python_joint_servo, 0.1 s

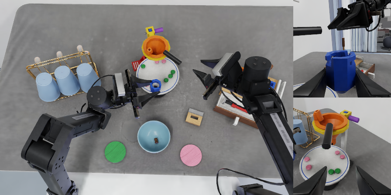R joints 9 79 64 -11 -38 -20, 387 -139 262, 59 71 -38, 78 -63 4, 38. L joints -23 106 43 76 53 -6, 340 2 206, 24 -96 12, -97 -24 -4, 34. Camera -2 2 976, 37 3 -93, 2 -100 -2
right.servo_j([0.160, 1.370, 1.109, -0.200, -0.663, -0.348])
right.gripper.move(0.038)
left.servo_j([-0.398, 1.858, 0.753, 1.318, 0.924, -0.111])
left.gripper.move(0.034)

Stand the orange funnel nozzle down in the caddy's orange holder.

right.servo_j([0.221, 1.371, 1.110, -0.132, -0.619, -0.283])
right.gripper.move(0.040)
left.servo_j([-0.390, 1.881, 0.786, 1.354, 0.906, -0.162])
left.gripper.move(0.000)
